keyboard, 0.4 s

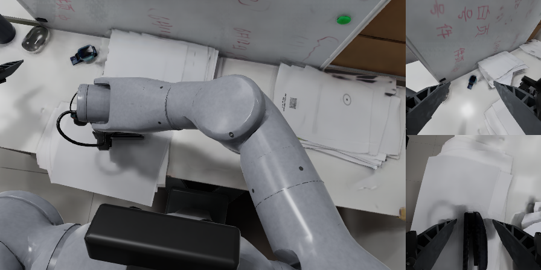R -272 849 181, -26 97 0, 0 0 100, 67. L -456 668 326, 54 59 59, 74 -1 -67, 83. Camera 899, 0 98 19, 100 0 0

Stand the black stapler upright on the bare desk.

R> a1 f10 x24
